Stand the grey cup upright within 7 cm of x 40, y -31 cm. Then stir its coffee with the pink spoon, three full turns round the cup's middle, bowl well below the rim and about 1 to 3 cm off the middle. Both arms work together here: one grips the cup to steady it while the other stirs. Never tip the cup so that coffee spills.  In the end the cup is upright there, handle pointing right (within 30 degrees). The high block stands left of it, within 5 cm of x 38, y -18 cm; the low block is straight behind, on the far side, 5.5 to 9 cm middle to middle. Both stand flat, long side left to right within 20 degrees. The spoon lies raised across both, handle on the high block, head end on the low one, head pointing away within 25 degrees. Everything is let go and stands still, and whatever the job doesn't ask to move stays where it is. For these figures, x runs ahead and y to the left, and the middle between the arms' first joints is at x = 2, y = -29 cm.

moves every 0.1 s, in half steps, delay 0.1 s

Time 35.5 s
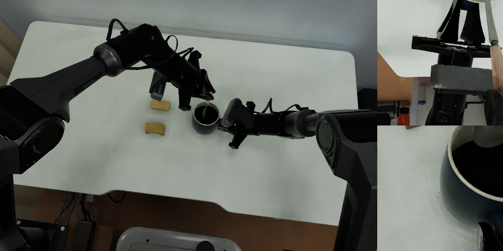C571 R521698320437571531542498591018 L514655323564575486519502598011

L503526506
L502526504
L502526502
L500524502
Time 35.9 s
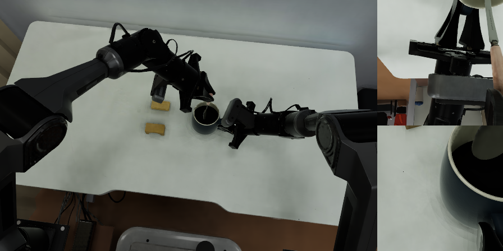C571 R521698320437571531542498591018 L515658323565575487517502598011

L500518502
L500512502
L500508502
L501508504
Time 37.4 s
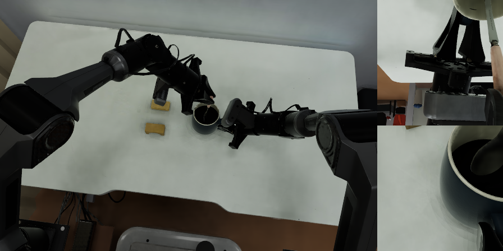C571 R521698320437571531542498591018 L515665324565575487517503598011

L468548504
L466534517
L485518526
L508508529
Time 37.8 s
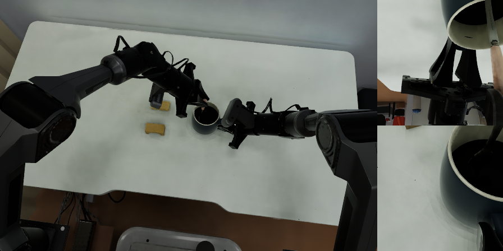C571 R521698320437571531542498591018 L511671327565575488516501599011

L533502518
L549500502
L550500481
L548500468
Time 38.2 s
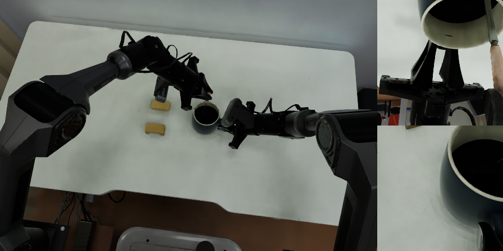C571 R521698320437571531542498591018 L517671330566574489515501599011

L531502456
L514504454
L487504459
L468496468
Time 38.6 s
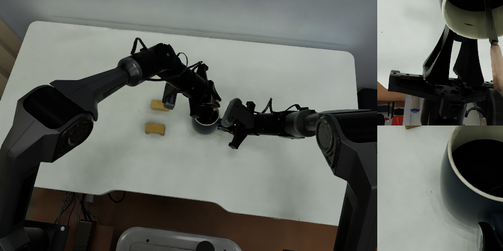C571 R521698320437571531542498591018 L519673324564575487516504599011

L456490486
L450488500
L454490522
L464492531
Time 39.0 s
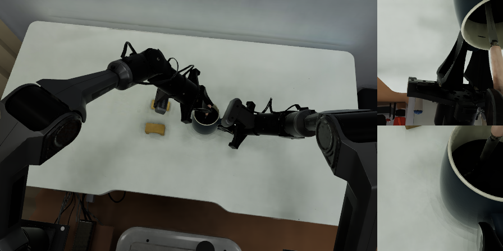C571 R521698320437571531542498591018 L513672324565575488516502599011

L490492530
L512494529
L534500512498506500490
L546504498496504502490
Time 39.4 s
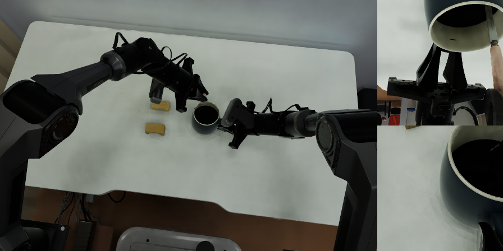C571 R521698320437571531542498591018 L513671330566574489515501599011

L550502481
L550502467
L531502456
L514502454
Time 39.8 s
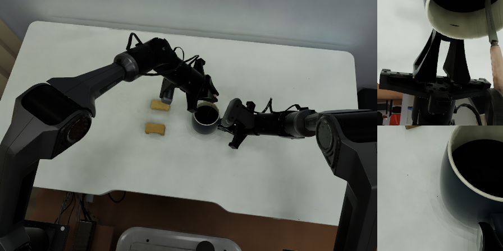C571 R521698320437571531542498591018 L520671327566574487517503599011

L485502460
L470496468
L458490485
L450490500
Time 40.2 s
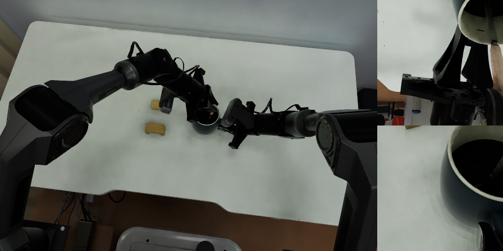C571 R521698320437571531542498591018 L517673322564575487517503599011

L454492522
L464492531
L490492530
L512494527
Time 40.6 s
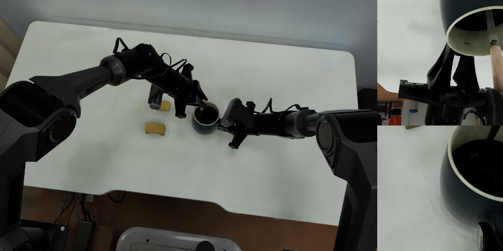C571 R521698320437571531542498591018 L511671328566574489514501599011

L534500512498506502490
L546504500496504502490
L550504481
L548502468
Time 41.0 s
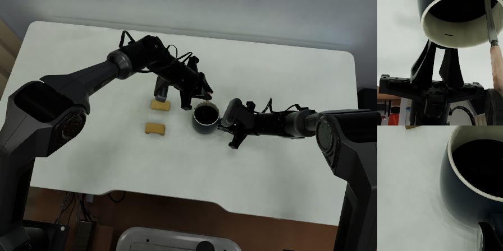C571 R521698320437571531542498591018 L517671331566574489515502599011

L530502454
L514502454
L487502459
L470494468
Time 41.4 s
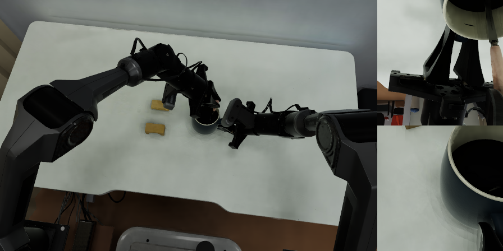C571 R521698320437571531542498591018 L519673324565575487516504599011

L456490486
L448490501
L454492522
L464492531
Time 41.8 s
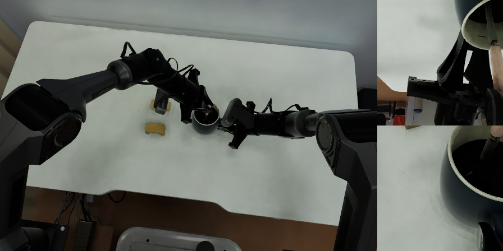C571 R521698320437571531542498591018 L512673324565575488516503599011

L492492529
L514494526
L534500512498506502490
L544504498497504504490
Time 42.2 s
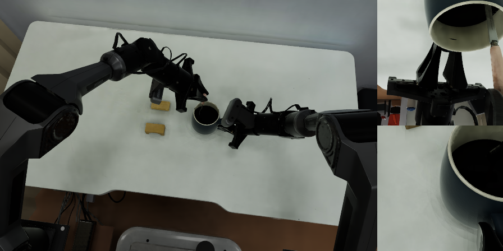C571 R521698320437571531542498591018 L513671330566574489515502599011

L538494479499504504490
L527486462
L503450463
L486414474
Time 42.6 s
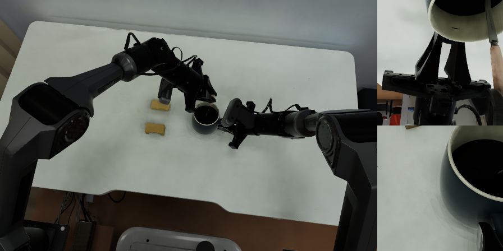C571 R521698320437571531542498591018 L518670327565575487516503599011

L484394486
L488390487
L491418491
L493442493
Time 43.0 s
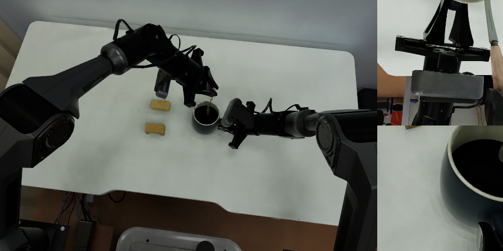C571 R521698320437571531542498591018 L517654327566574488516502599011

L493468493
L493484493
L495490495
L495490495
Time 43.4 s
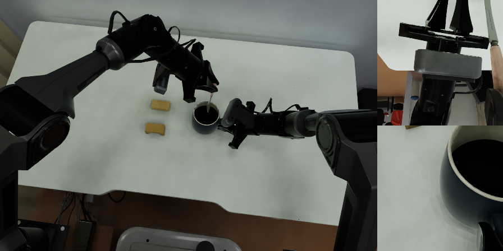C571 R521698320437571531542498591018 L516651327565575487516503599011

L495490495
L498492496
L500494498
L500498498
